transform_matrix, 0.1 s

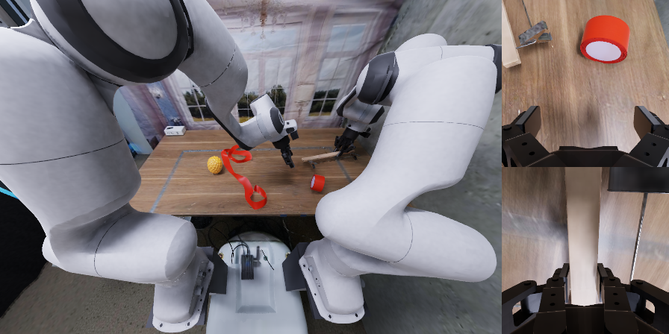R 545 -533 56, -15 23 -96, -97 -21 10, 23. L 400 -195 149, -15 -51 -85, -98 15 8, 85. Camera -86 14 636, 68 -1 -73, -4 -100 -2
right matrix: 0.181 -0.971 -0.154 0.545 -0.949 -0.213 0.232 -0.533 -0.258 0.105 -0.960 0.056; gripper: 0.023
left matrix: -0.086 -0.985 -0.152 0.400 -0.846 0.153 -0.511 -0.195 0.527 0.084 -0.846 0.149; gripper: 0.085

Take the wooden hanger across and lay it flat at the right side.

right matrix: 0.197 -0.969 -0.152 0.554 -0.949 -0.228 0.218 -0.538 -0.246 0.101 -0.964 0.027; gripper: 0.000
left matrix: -0.139 -0.974 -0.178 0.392 -0.784 0.218 -0.581 -0.229 0.605 0.059 -0.794 0.131
